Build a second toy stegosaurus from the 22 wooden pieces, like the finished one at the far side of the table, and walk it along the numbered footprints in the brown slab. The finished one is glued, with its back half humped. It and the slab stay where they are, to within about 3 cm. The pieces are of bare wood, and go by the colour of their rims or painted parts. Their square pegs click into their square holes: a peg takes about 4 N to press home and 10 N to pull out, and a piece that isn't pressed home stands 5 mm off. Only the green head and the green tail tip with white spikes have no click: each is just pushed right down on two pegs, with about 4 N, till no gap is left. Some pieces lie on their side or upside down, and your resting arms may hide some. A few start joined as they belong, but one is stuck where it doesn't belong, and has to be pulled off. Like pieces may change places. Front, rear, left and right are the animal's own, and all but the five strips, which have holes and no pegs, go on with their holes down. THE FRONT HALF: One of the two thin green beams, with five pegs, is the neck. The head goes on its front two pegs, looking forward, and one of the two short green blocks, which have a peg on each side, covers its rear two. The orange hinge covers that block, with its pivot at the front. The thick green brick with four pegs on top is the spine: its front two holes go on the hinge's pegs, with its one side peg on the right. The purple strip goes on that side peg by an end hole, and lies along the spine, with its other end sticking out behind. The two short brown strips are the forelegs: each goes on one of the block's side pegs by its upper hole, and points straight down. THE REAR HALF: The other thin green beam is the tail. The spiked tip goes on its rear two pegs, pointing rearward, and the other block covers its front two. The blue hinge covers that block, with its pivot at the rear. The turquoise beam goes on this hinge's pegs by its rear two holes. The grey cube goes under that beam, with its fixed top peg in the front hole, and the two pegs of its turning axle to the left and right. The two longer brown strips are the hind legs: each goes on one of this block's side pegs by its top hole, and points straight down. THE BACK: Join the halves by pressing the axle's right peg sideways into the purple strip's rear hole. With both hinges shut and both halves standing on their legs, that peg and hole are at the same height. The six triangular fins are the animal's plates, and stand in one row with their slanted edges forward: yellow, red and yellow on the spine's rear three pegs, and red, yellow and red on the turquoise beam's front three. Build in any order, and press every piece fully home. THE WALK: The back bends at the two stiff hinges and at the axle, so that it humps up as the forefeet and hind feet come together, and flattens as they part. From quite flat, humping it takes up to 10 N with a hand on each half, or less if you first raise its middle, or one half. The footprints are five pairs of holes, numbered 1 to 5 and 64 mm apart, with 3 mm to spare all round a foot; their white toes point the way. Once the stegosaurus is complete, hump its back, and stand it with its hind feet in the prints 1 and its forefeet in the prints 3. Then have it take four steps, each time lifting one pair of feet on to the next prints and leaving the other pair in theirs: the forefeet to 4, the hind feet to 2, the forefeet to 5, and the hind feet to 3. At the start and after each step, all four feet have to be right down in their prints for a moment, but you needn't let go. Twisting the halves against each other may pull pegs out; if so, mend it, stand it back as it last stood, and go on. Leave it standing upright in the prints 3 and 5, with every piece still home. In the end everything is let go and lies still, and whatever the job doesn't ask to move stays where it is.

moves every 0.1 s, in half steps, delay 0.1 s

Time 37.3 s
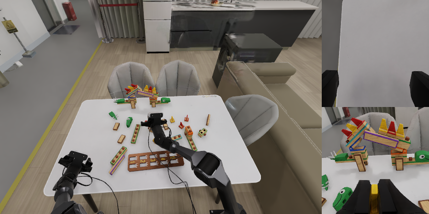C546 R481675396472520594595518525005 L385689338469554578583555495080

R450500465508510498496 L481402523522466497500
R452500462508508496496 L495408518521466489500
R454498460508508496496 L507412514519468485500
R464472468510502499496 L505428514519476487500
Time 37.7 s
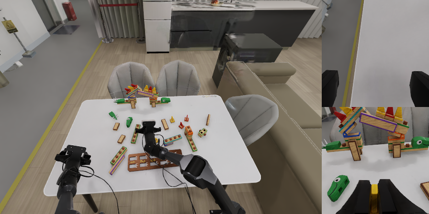C546 R475688392483523596598513515005 L384679340456552573583555511080

R466472466508502498496 L524440509515482481500
R464476462508502496496 L542446506511486473500
R462482460508502494496 L554448505510488470500
R462488456508502494496 L570450504508494466500
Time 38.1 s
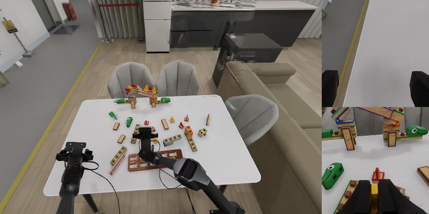C546 R473697388491526596599507507005 L389676339455558568587544520080

R462486456508500494496 L580452504508498464500
R466472464508498496496 L574454506508502468500
R467462470510496499496 L576454502508506470500
R471458477510496501496 L582454500508508470500
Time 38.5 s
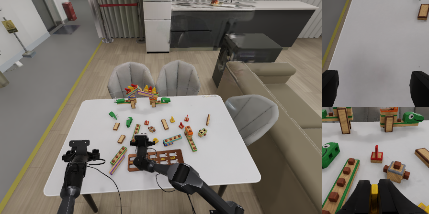C546 R470707381497529596600501503005 L401675336466568565594529519080

R471452479512494503496 L576452502509508472500
R471452481512492503496 L572454500509508474500
R471448485512492505496 L564456501509508476500
R471444488512492505496 L558458503509508480500
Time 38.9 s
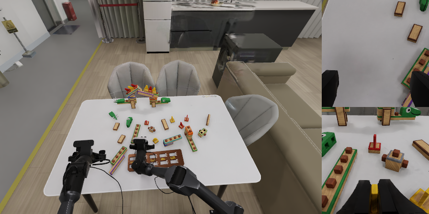C546 R470711378501529596600497500005 L413673333478573564598516515080

R470444490512490507496 L550460505511508483500
R468440492512488507496 L542462506511506487500
R468438494512488509496 L534462508513506487500
R468436494514488509496 L528462509513504489500
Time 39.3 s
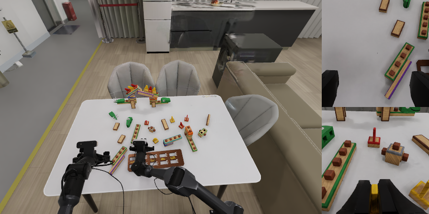C546 R470714377502530595600496500005 L419672331486576564599509511080

R468432496514488509496 L521462513512502491500
R468432496514488509496 L517468513512502493500
R466430496514488509496 L519472513512500493500
R466430494514488509496 L521474511512502491500
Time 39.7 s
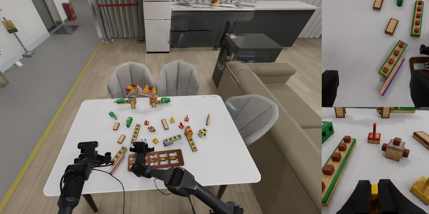C546 R470717377502530595600496499005 L422672330490576564599506509080

R466430494514488509496 L519480511510500491500
R468428496514488509496 L513482511510500493500
R468424498513488511496 L511480513510500495500
R468422498515488511496 L509478514510498495500
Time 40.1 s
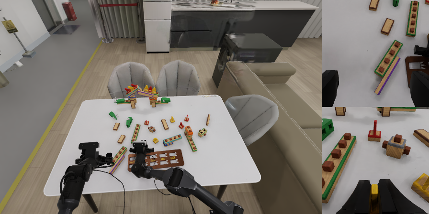C546 R470718376502531595600496499005 L423672330491576564600504508080

R468420498516488509496 L507476516510498495500
R468420498514488509496 L505476516510498495500
R468420498514486509496 L505476514510498497500
R472426501514488509496 L503476514510498497500
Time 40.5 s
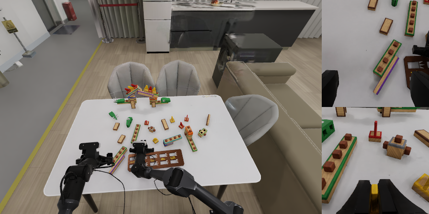C546 R469715377500529596600497500005 L424672330492576564600503508080

R478442499510490506496 L503478514510498497500
R488470497504494502496 L501482512508500498500
R496494498 L500490508
R500506498 L500496504
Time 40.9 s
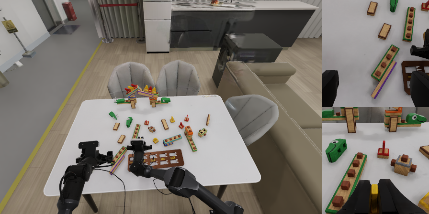C546 R465708376495524597600500505005 L424670331493574567600501509080

R500506500
hold
hold
hold
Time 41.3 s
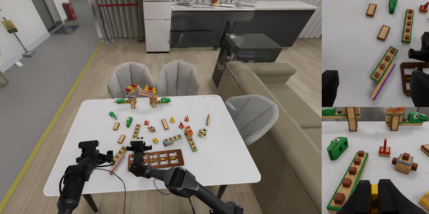C546 R465708376495525597600500505005 L425669332493574567600501508080

R504508502
R506516502
R510528503
R510538501
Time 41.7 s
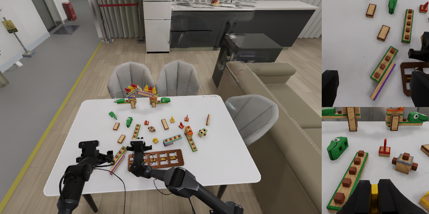C546 R465709376495524597600500505005 L425669332493573568600502508080

R510536503
R512538503
R512538503
R512536505
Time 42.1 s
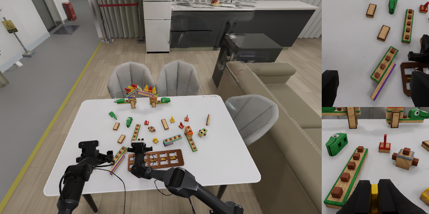C546 R466712376494524597600500506005 L424669332493573567600502508080

R512532505
R514532505
R514532505500504498496
R514530505
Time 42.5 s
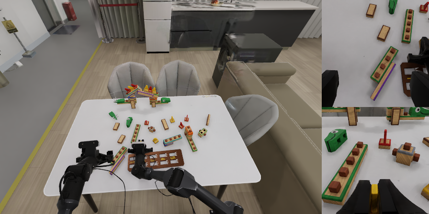C546 R466715375494524597600501506005 L424669332493573568600502508080

R516528505
R516522505
R516518505
R516518505
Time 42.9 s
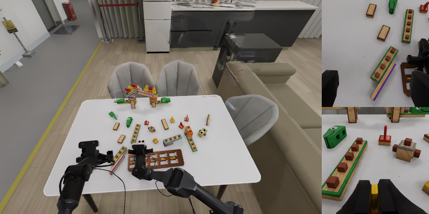C546 R466717375493524597600501507005 L424669332493573568600502508080

R516516505
R516516505
R516514507
R514514505
